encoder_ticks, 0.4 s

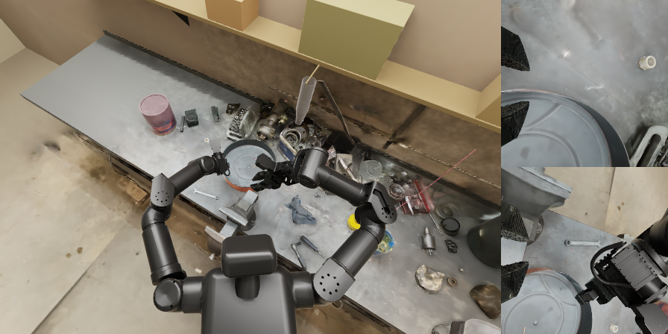R joints -91 -50 67 -115 -89 69 8, 446 -37 275, 23 58 -78, 93 -36 0, 25. L joints 86 157 69 -64 147 23 54, 643 136 78, 43 9 -90, 18 -98 -2, 38. Camera -48 -15 1302, 49 -1 -87, -4 -100 -1
1017,1478,2815,734,1030,2828,2140,25,3030,3838,2837,1317,3726,2313,2659,38

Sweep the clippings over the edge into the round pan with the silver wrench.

1017,1478,2815,734,1030,2828,2140,25,2973,3770,2867,1169,3764,2285,2742,38
